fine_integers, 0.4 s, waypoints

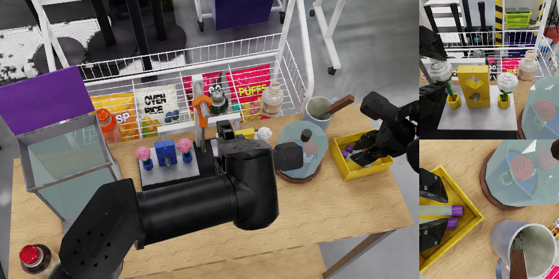R 574 -384 113, 22 31 -93, 82 -57 0, 26. L 614 -36 233, 72 -1 -69, -69 0 -72, 34. Camera 152 77 1088, 47 -8 -88, -17 -99 0
57437,-38352,11283,-25918,-13493,-5045,2593,61419,-3624,23265,-17507,17526,-7543,3365

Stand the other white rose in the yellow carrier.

57192,-38433,12307,-25931,-13466,-4995,2579,61525,-3612,23106,-17492,17488,-7584,3186
